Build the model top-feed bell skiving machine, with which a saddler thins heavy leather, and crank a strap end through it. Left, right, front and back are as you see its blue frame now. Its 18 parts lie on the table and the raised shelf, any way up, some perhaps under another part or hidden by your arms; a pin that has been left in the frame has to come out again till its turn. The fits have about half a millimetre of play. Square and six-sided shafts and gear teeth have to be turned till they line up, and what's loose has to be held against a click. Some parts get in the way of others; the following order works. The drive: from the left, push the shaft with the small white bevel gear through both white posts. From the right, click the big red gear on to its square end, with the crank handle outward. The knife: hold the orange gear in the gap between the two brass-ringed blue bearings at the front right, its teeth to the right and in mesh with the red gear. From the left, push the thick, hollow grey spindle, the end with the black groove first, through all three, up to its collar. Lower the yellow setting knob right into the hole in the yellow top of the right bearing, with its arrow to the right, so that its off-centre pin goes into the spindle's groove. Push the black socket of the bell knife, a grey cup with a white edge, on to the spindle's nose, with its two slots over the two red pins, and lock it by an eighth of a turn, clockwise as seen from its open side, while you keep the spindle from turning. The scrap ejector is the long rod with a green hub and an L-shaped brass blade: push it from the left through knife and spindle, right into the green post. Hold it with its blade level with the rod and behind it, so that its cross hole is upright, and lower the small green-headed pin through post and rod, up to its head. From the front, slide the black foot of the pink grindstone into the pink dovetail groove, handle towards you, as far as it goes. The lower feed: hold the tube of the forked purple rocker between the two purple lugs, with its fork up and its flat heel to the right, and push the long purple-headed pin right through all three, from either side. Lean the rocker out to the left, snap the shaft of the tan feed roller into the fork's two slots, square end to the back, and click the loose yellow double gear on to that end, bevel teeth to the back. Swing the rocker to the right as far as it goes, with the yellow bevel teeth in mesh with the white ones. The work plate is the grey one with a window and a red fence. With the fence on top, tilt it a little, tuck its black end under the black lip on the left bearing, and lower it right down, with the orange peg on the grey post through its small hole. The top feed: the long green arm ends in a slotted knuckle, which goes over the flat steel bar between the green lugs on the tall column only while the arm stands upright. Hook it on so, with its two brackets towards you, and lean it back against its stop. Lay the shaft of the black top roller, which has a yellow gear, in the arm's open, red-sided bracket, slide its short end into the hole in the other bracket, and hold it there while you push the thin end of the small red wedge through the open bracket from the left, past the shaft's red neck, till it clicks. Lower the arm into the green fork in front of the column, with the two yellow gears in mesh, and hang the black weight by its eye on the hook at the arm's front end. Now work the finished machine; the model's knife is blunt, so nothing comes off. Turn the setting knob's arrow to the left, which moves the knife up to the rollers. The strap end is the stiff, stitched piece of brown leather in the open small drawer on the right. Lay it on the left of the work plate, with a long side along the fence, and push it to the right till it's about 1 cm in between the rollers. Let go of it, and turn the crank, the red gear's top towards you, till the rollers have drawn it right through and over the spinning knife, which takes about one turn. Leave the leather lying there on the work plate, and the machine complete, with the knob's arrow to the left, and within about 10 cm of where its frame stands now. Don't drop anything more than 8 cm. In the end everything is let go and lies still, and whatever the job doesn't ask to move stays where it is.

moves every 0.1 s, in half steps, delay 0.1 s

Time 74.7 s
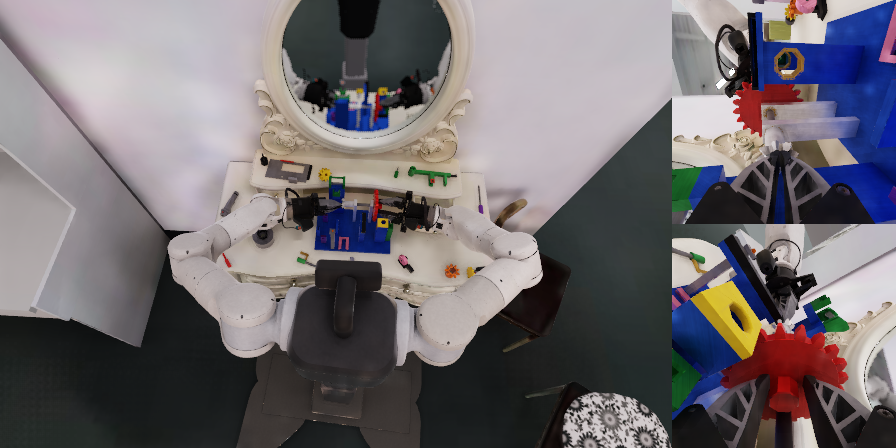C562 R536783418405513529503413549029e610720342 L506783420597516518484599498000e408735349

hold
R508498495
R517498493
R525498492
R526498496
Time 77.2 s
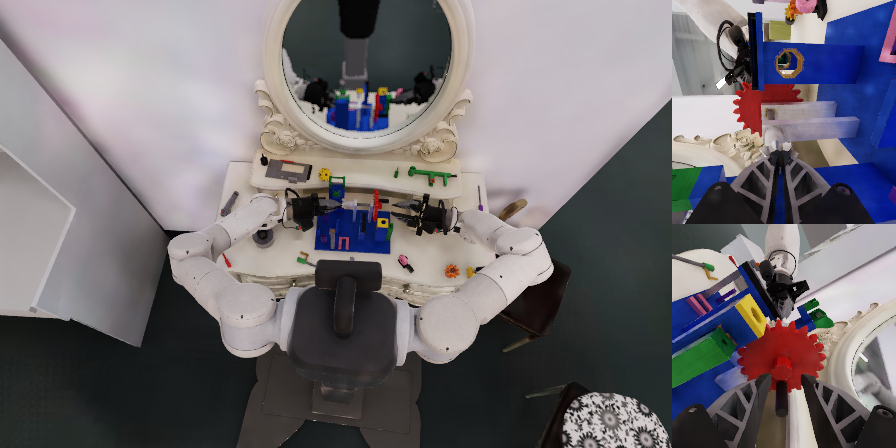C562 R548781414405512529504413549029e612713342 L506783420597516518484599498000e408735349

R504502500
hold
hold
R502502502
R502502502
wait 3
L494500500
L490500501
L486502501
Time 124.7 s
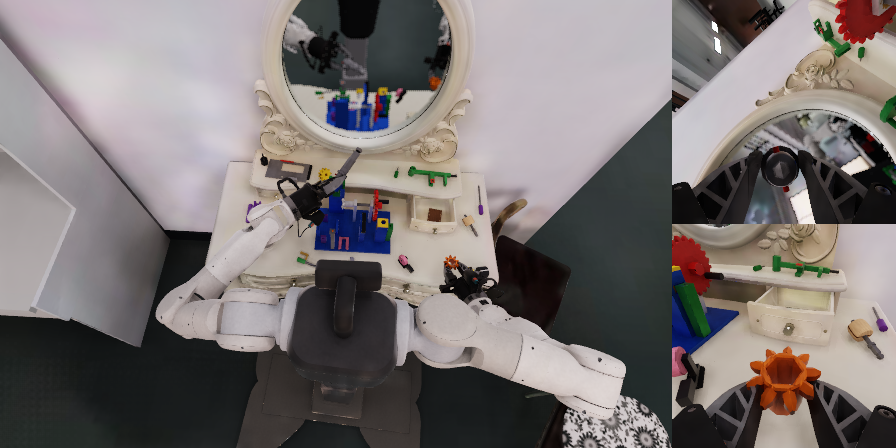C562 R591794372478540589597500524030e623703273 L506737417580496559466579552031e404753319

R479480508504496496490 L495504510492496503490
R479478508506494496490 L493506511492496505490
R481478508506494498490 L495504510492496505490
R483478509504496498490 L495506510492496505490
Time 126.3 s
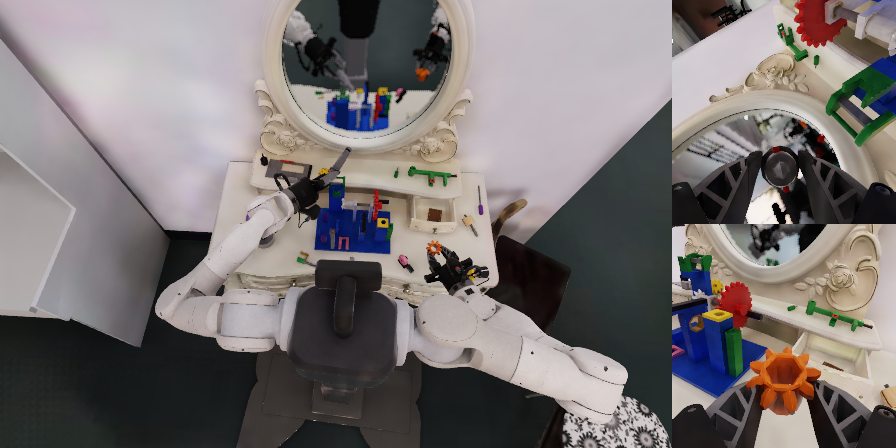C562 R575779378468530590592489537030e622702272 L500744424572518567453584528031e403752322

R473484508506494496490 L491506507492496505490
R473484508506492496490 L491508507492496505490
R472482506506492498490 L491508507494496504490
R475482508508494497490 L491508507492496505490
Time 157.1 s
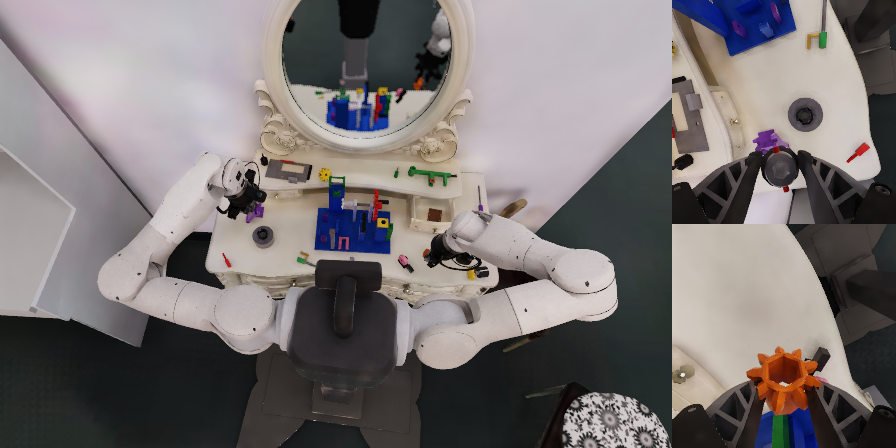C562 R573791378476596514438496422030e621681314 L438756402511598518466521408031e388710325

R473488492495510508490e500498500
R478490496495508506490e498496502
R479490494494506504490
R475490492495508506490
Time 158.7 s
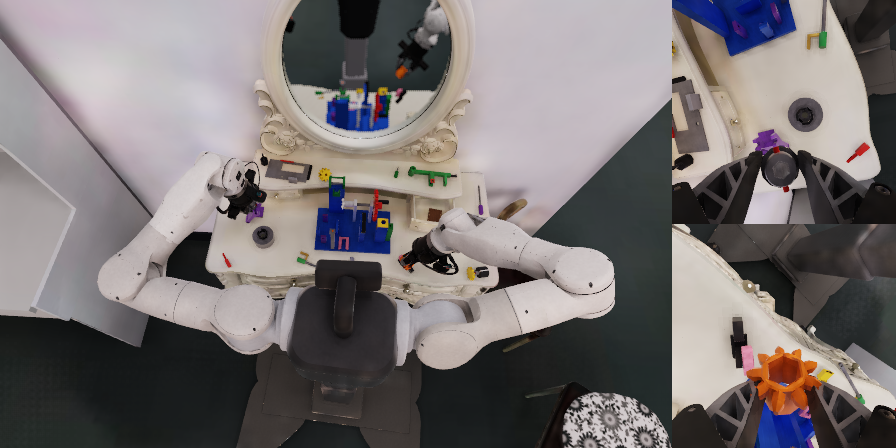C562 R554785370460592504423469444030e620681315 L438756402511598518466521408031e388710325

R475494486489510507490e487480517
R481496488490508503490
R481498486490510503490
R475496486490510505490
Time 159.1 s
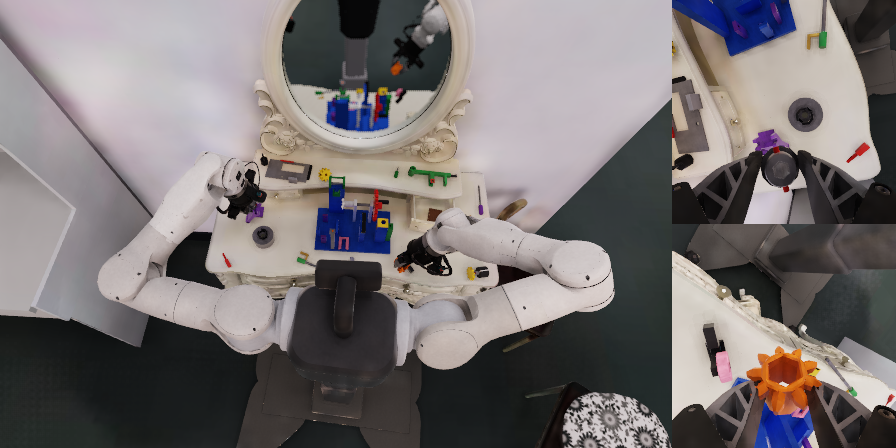C562 R549783367456590500420461454030e619679318 L438756402511598518466521408031e388710325

R473496484489510507490
R475496484489510507490
R483496487490508505490
R481496488490508503490
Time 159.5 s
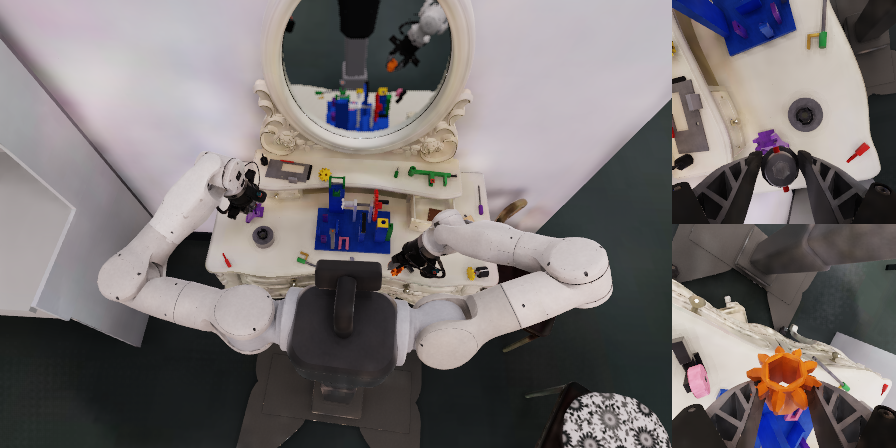C562 R544782364452588496419454463030e618678319 L438756402511598518466521408031e388710325

R477496486488510505490
R475496484488510505490
R477498484488510505490
R483498489492506505490
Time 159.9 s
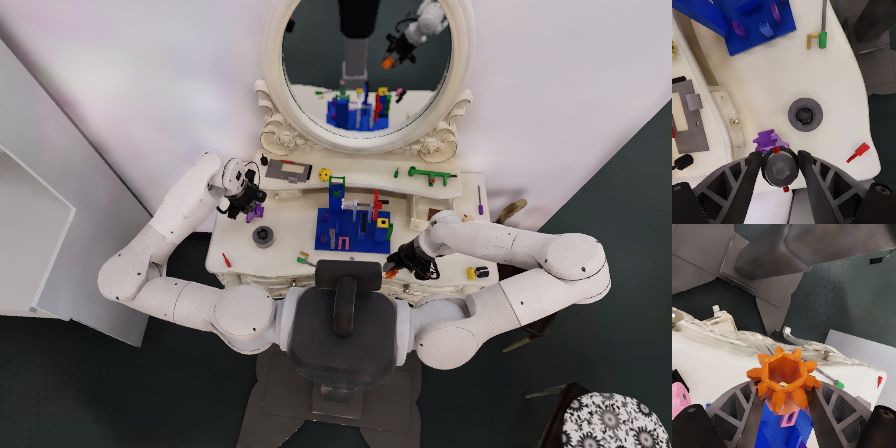C562 R540782361449586493418449473030e617678321 L438756402511598518466521408031e388710325

R483498487490506505490
R477496486488510505490
R475498484486512505490
R474498482486510505490
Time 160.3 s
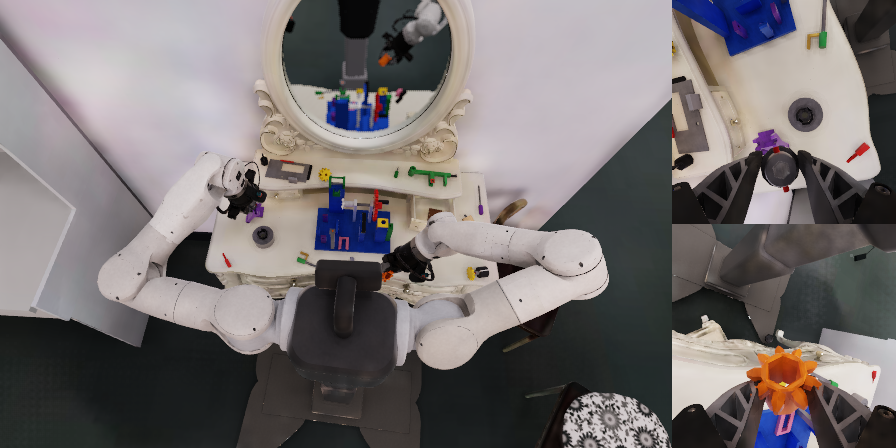C562 R536781358445583490419444482030e616677323 L438756402511598518466521408031e388710325

R483498487492506503490
R483498487492506503490
R479496486488510505490
R475496484486512505490
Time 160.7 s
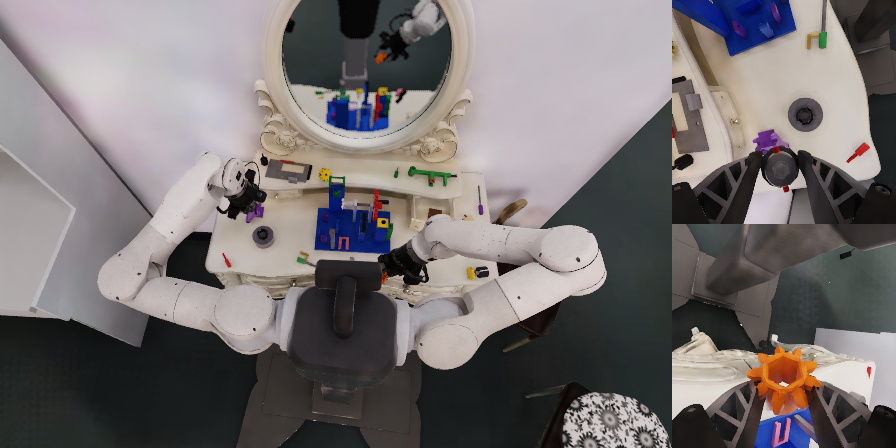C562 R531780355441580487420440493030e615677325 L438756402511598518466521408031e388710325

R475498484486510505490
R483498487492506503490
R483498487492508505490
R479496484488510505490
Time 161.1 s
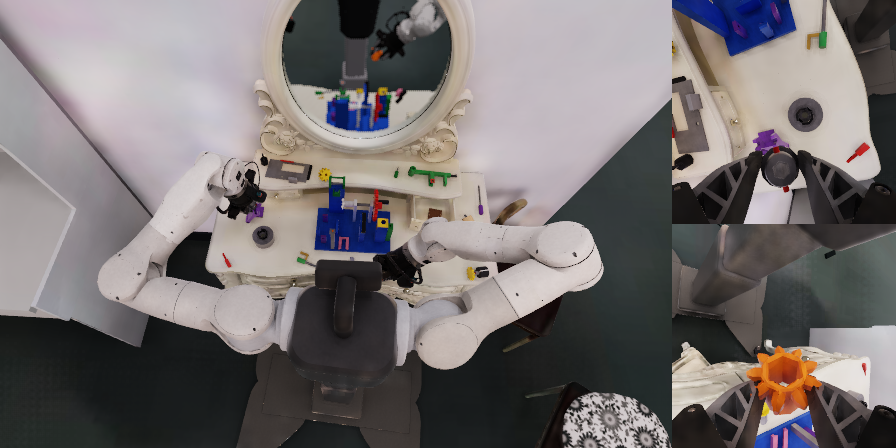C562 R527780353438577485422437503030e614677327 L438756402511598518466521408031e388710325

R476496482484510505490
R475496484486510505490
R483498489492506505490
R483498487490506505490
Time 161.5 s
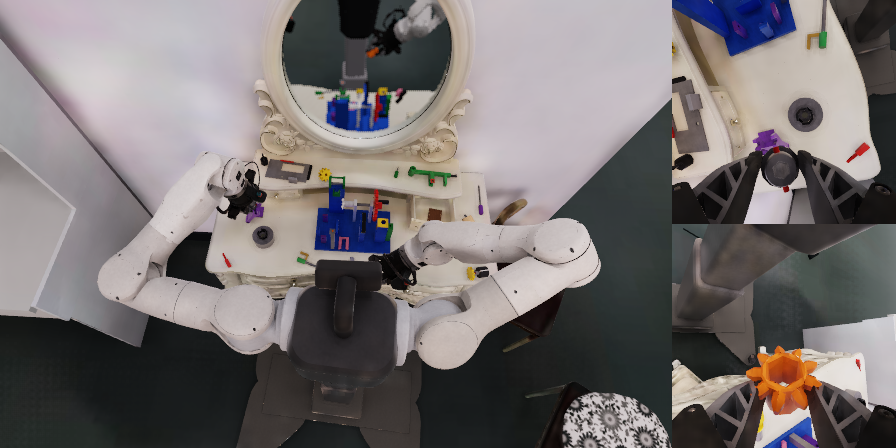C562 R523779350434573483425435514030e613677329 L438756402511598518466521408031e388710325

R479494486486510505490
R475492484484512505490
R477494486486510505490
R479494486484510505490
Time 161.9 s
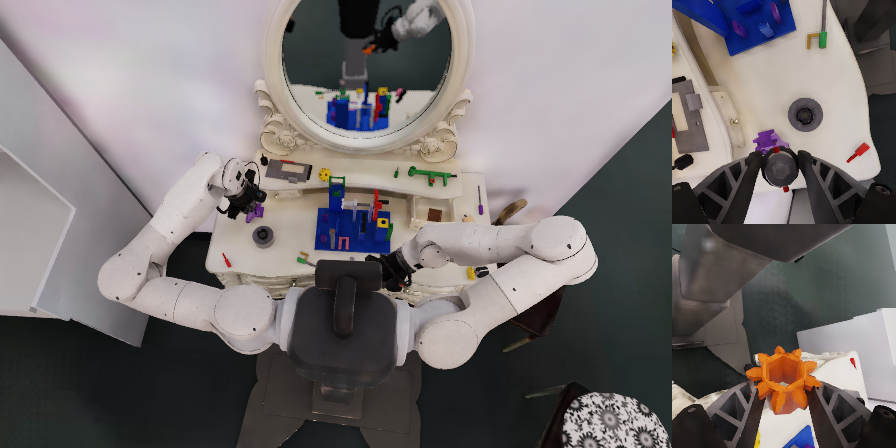C562 R518778347430569482429434526030e612678331 L438756402511598518466521408031e388710325

R477490486483512507490
R475490484483512507490
R481492488486508505490
R481490490484508505490
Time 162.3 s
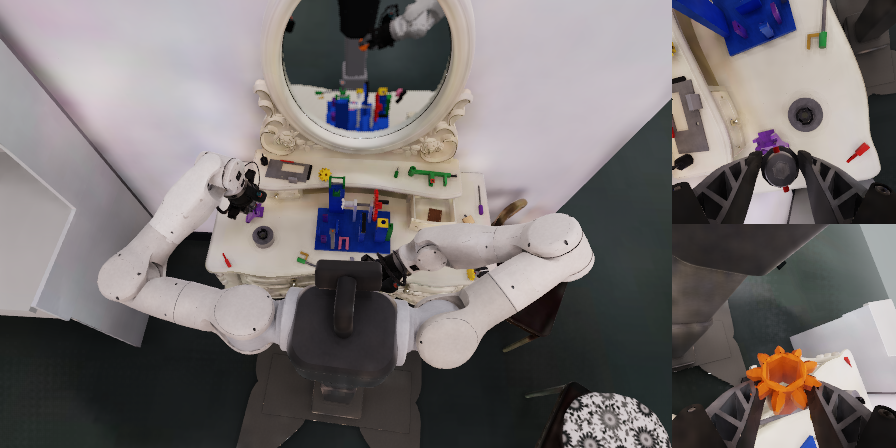C562 R514776345425563480435435539030e612679333 L438756402511598518466521408031e388710325

R477488490481510508490
R477486488481512508490
R485492491488506503490
R481486490482508505490
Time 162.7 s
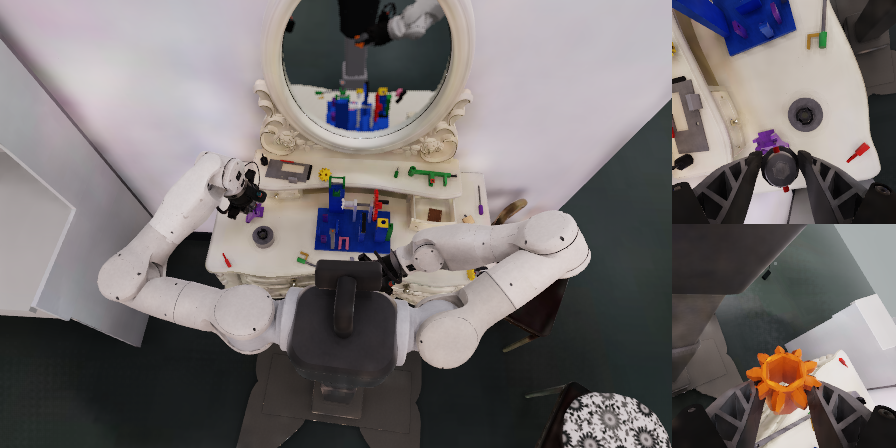C562 R510773343421557478441438551030e611679334 L438756402511598518466521408031e388710325

R473478488473514510490e501514508
R471474488469516513490e503516508
R471472490467516513490
R471472490467516511490
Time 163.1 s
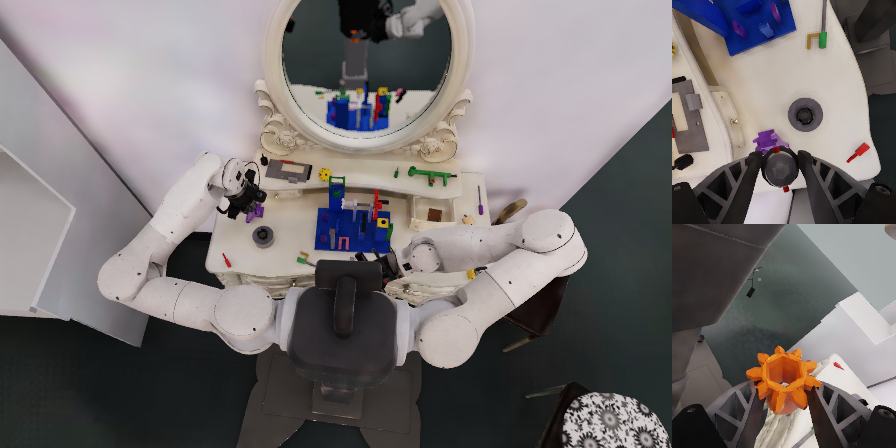C562 R504768341414545477453447570030e610681336 L438756402511598518466521408031e388710325

R473474488467516511490
R473472486467516513490
R471472488467516513490
R471470488467514511490
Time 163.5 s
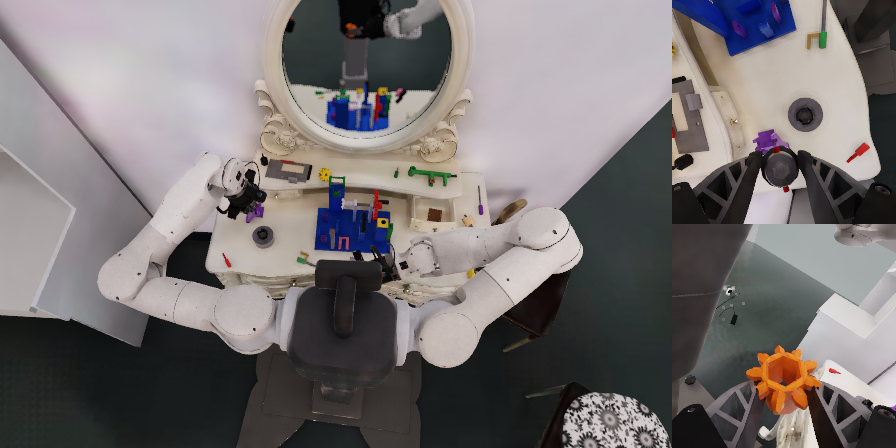C562 R498762339408532479467462586030e610683338 L438756402511598518466521408031e388710325

R471470486467514511490
R473472488469514513490e505522508
R475474490467516513490e506528505
R480474496467516515490
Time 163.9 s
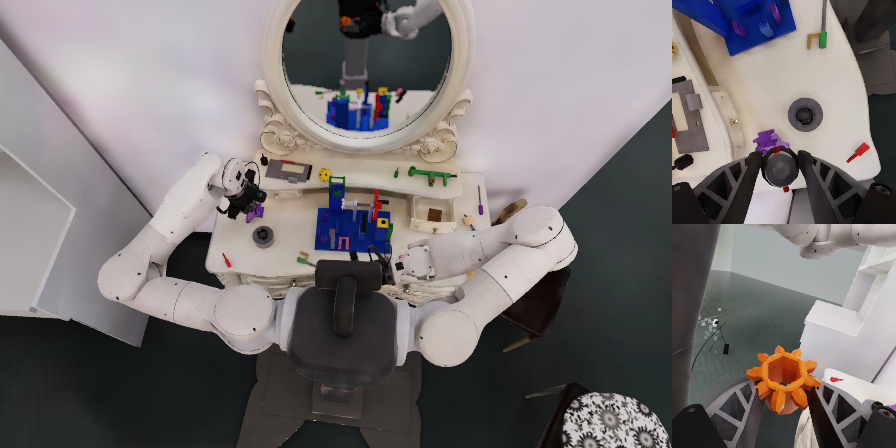C562 R493757338403520483480482596030e609686340 L438756402511598518466521408031e388710325

R482474497467516515490
R486478505467518515490
R491478509469516515490
R497482514469516515490
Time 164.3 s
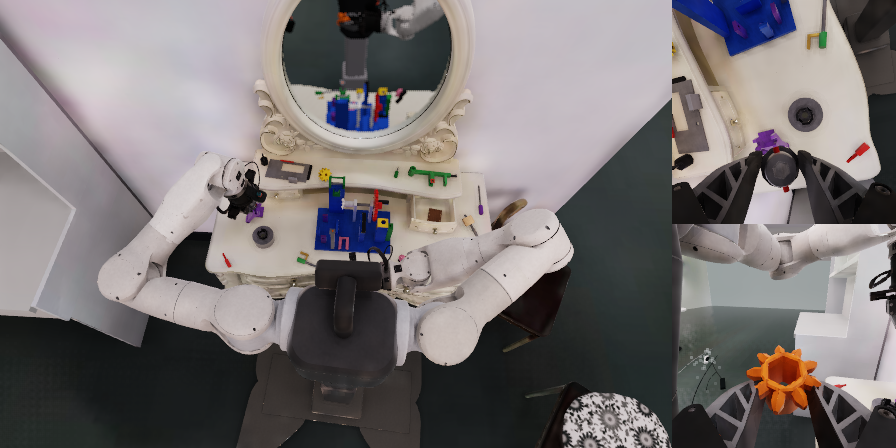C562 R490752338401509491491500600030e610691341 L438756402511598518466521408031e388710325

R499484516469518515490e519538486
R504488522467518517490e524544480
R508488523467518517490
R510492527471516516490
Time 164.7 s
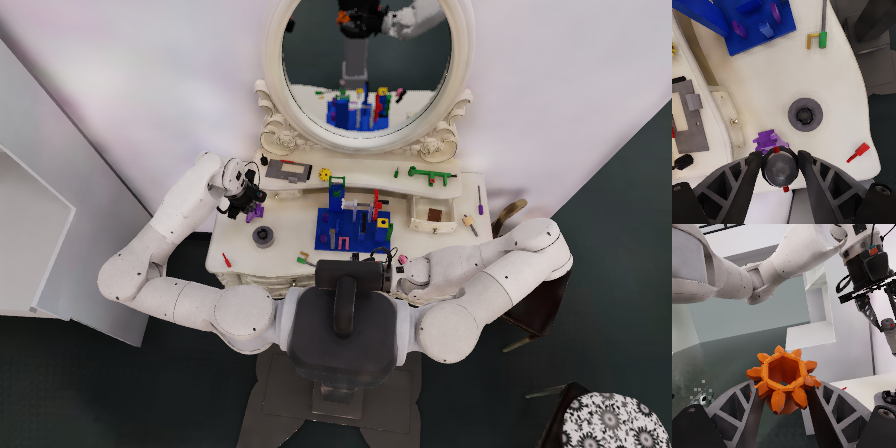C562 R491749343400495505503526597030e614698339 L438756402511598518466521408031e388710325

R512492527473516514490
R510496521481512510490e522534470
R510494519483512509490e525538466
R512492527477514514490
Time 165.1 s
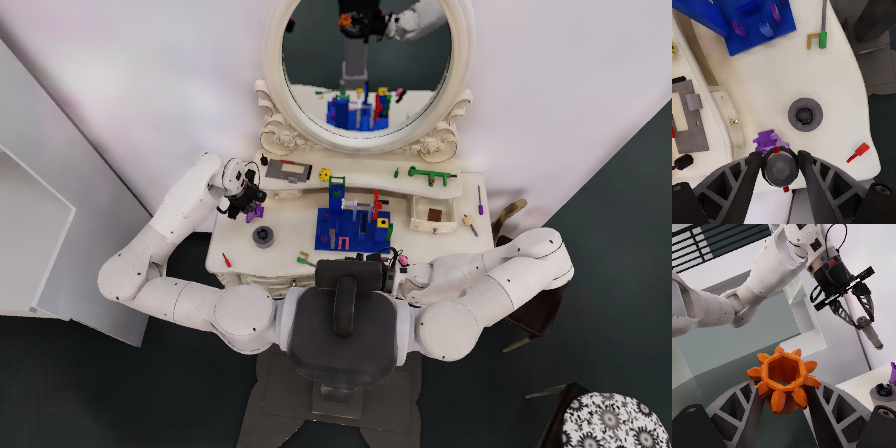C562 R493748348402489515509541591030e616703336 L438756402511598518466521408031e388710325

R510496519481510512490
R510496519481512510490
R512492525477514512490e516530471
R510492519483510511490e516530471
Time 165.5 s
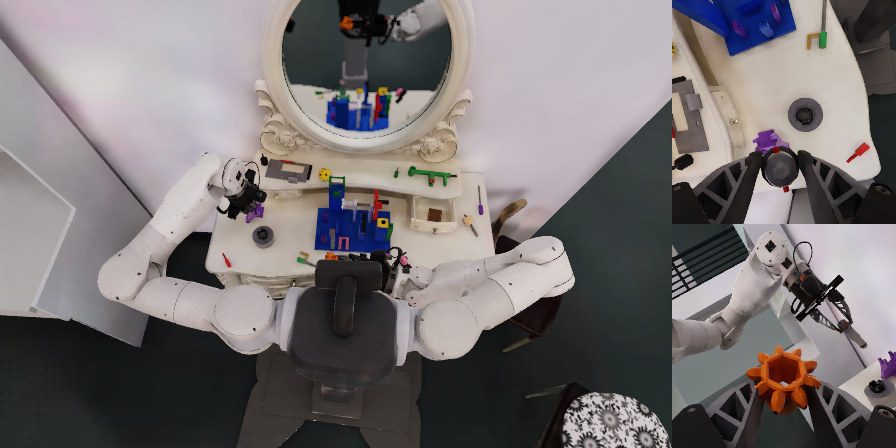C562 R495746352405484526513556582030e618708332 L438756402511598518466521408031e388710325

R510496521481512512490
R512496525477514514490
R510496519481512512490
R511498517483512509490e508522477
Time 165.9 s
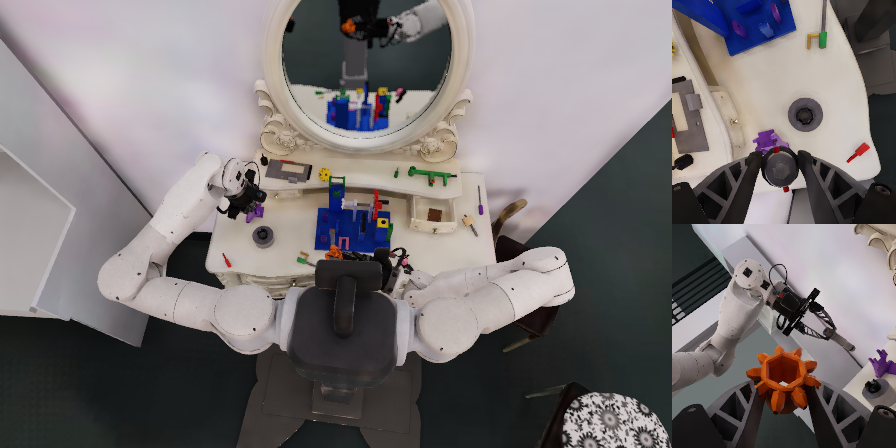C562 R497746357409481536514568572030e620712329 L438756402511598518466521408031e388710325

R516500521479514512490e510524471
R514502519481512512490
R513506517483510509490
R518510519483512509490
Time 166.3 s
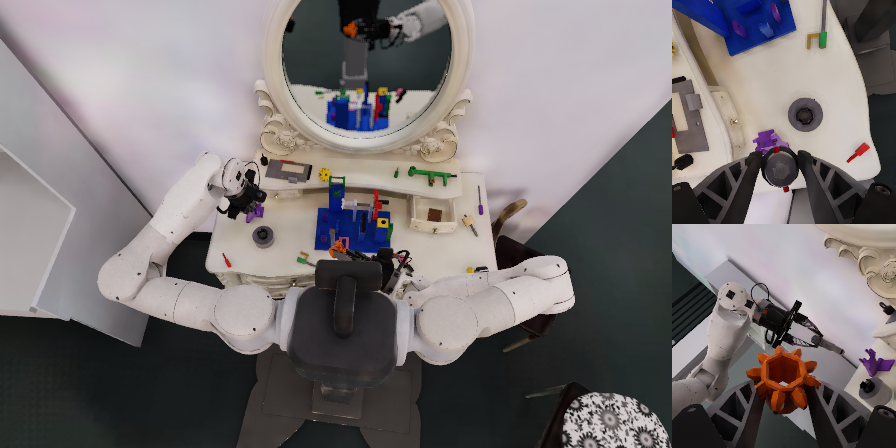C562 R500746361414480546515578561030e621716325 L438756402511598518466521408031e388710325

R520512520483514511490
R513510513489508507490e504518482
R513512509490506505490e506518477
R519516514489510507490
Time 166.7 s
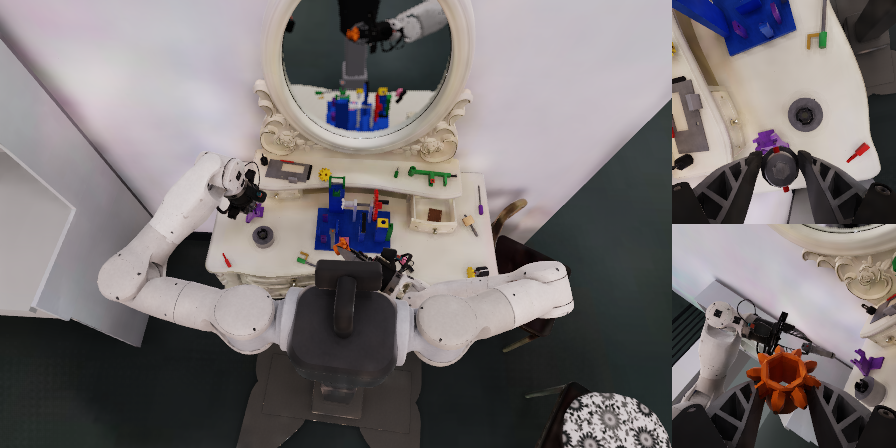C562 R503748364418480554514584552030e622718323 L438756402511598518466521408031e388710325

R519520514487512507490
R519522514487510507490
R513514509490506505490
R513516509492506505490e503516484
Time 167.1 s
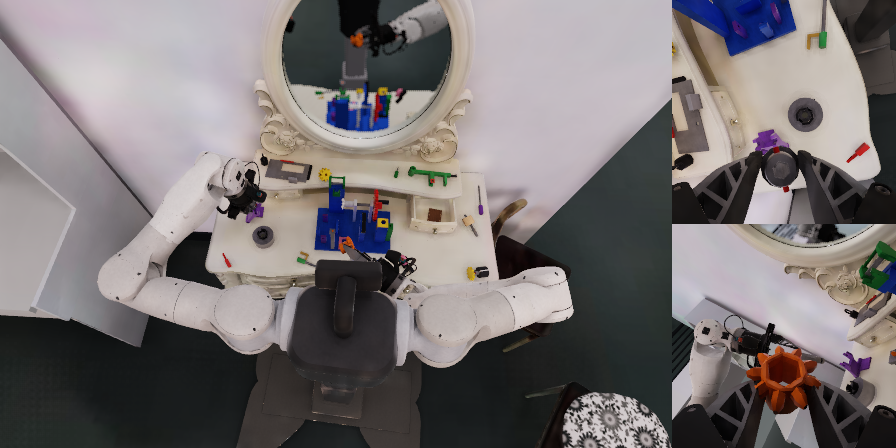C562 R506752366423481561513589544030e622721321 L438756402511598518466521408031e388710325

R517520509492508505490e503518482
R519526510490510505490
R519524510492510505490
R517522509492508505490
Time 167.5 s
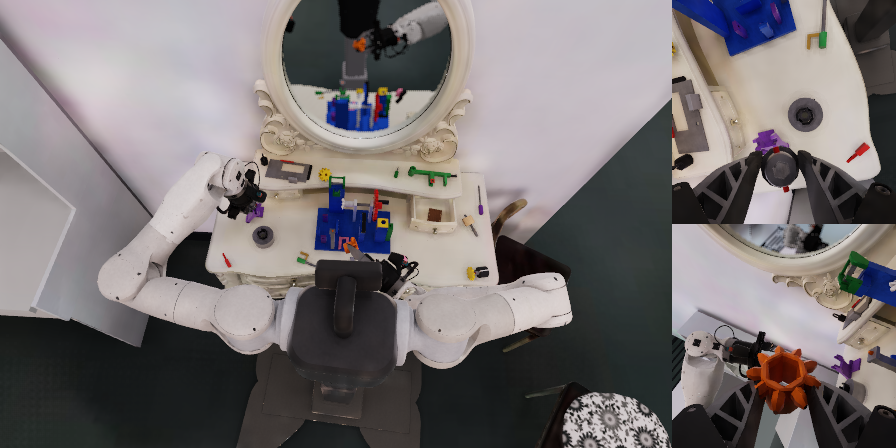C562 R510756368428482567512592538030e622723319 L438756402511598518466521408031e388710325

R517524509492506505490
R513516507494504504490
R511516507494506502490e501512484
R513518507492506505490e501514482
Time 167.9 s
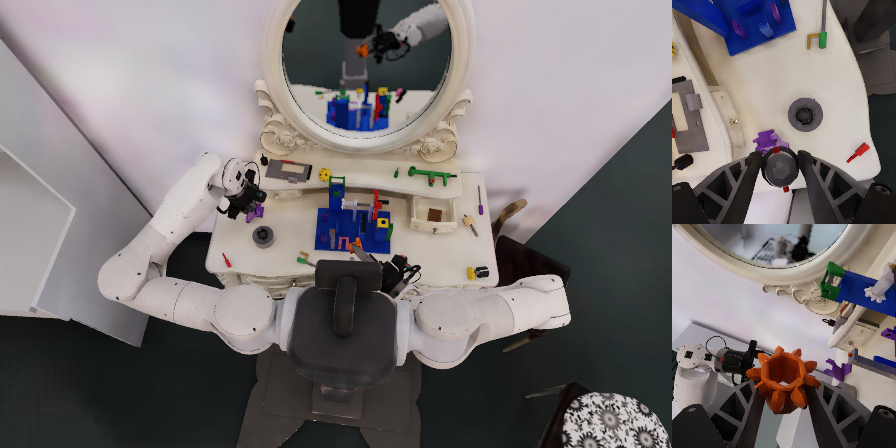C562 R512760370430483570511593534030e622725319 L438756402511598518466521408031e388710325

R519524508490508505490
R519526508492508505490
R519524508492508505490
R517524509492508505490
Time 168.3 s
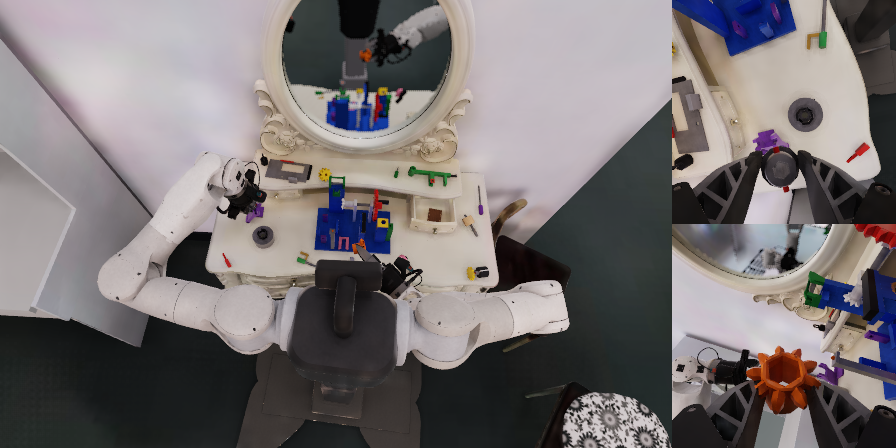C562 R516765371435486575509596527030e622727316 L438756402511598518466521408031e388710325

R515518507494506502490
R513518507494506502490
R517520509492508505490
R517524509492508505490e499514484
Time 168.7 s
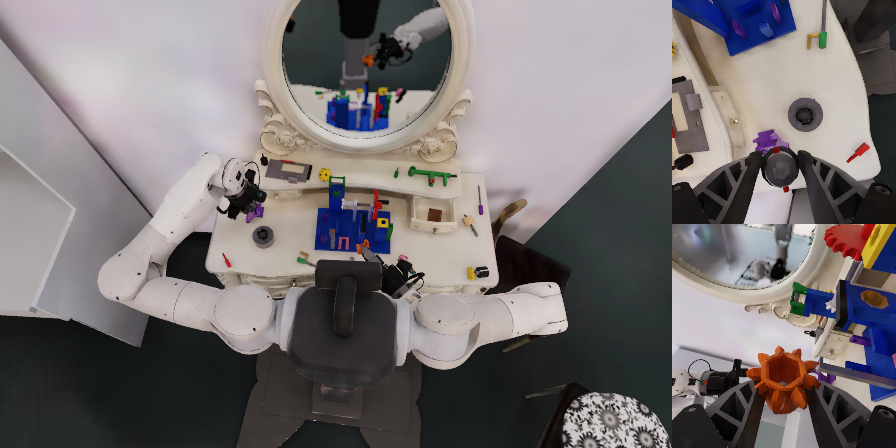C562 R520769373440488579508597521030e622729315 L438756402511598518466521408031e388710325

R517524509492506505490e499514484
R519524508490508505490
R519524508492508505490
R515520507494506504490
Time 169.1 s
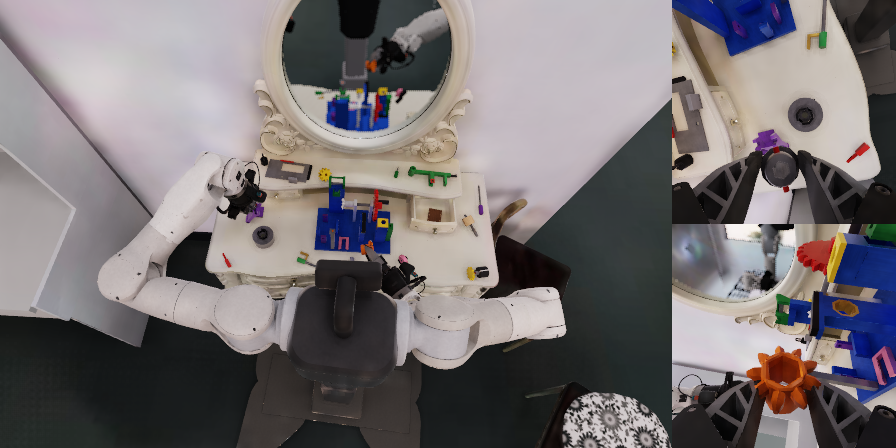C562 R523774375444490582506599515030e621731314 L438756402511598518466521408031e388710325

R513520509492506503490
R513520511492506505490
R513520511492506505490
R515522511492508505490
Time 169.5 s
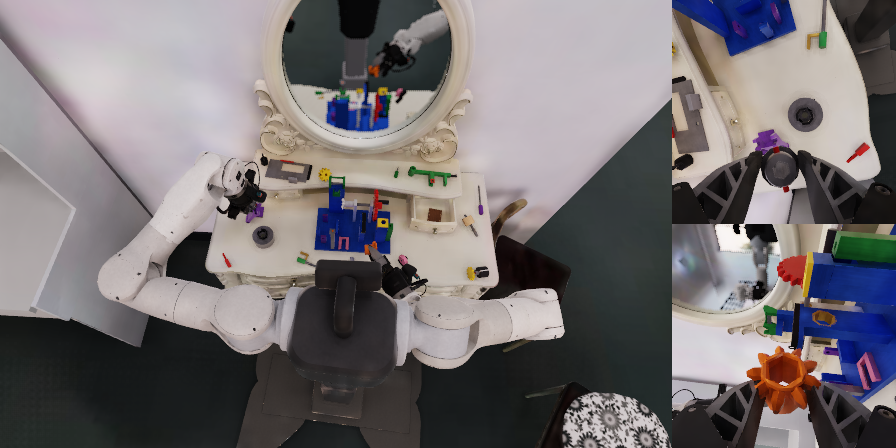C562 R526777376448493585504599510030e621732314 L438756402511598518466521408031e388710325

R515522513492508505490
R513524513492506505490
R511518511494506504490
R503510516
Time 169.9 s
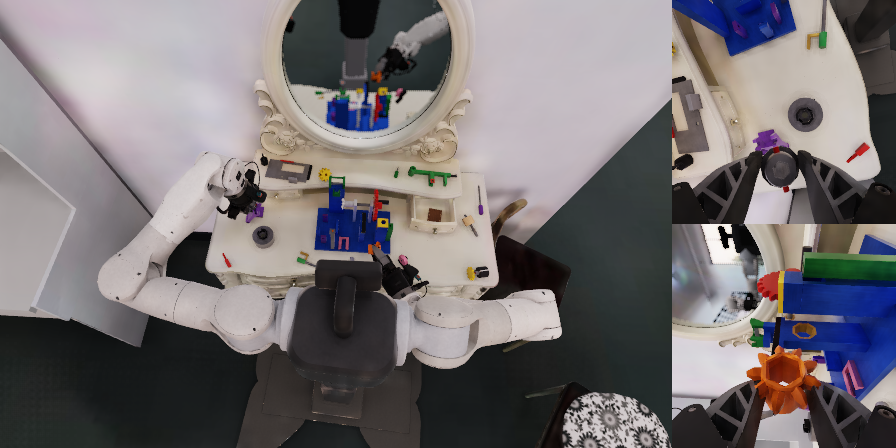C562 R529782379453497588501600504030e620734313 L438756402511598518466521408031e388710325

R498504520e496510498
R496502522e496510498
R496502520498502502490
R496502518
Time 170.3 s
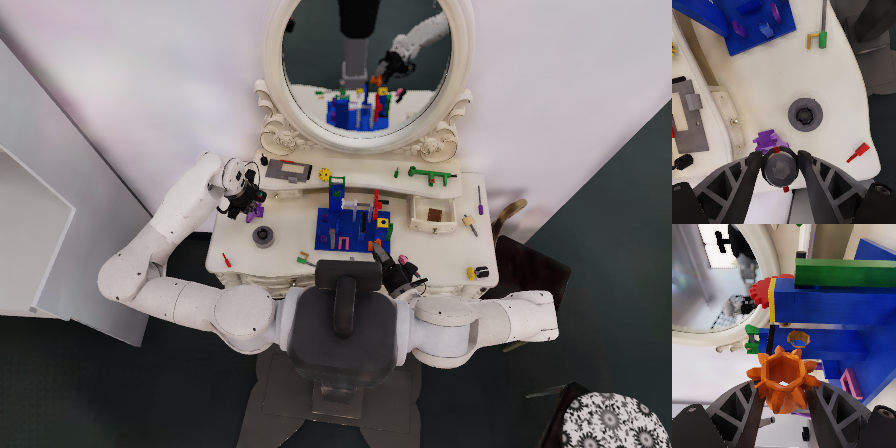C562 R529783383454497589500600503030e619736314 L438756402511598518466521408031e388710325

R495502516
R497502516
R497500514
R497502512
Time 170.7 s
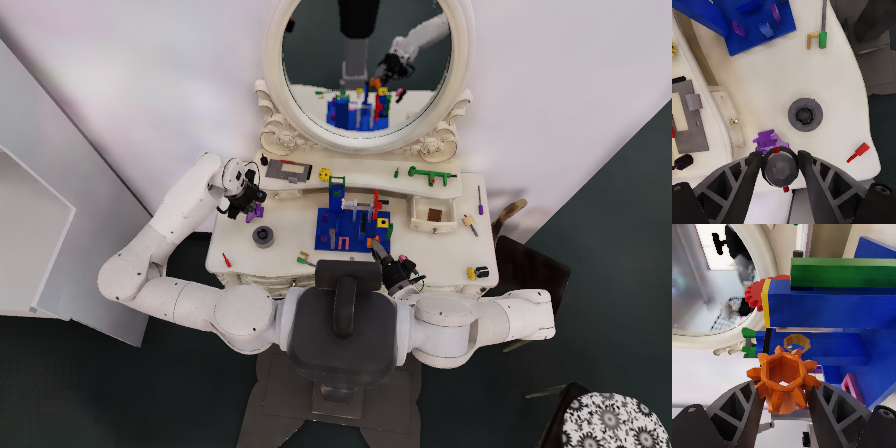C562 R528784386454498589500600503030e619737315 L438756402511598518466521408031e388710325

R497504510
R497504510
R499504510
R499502510
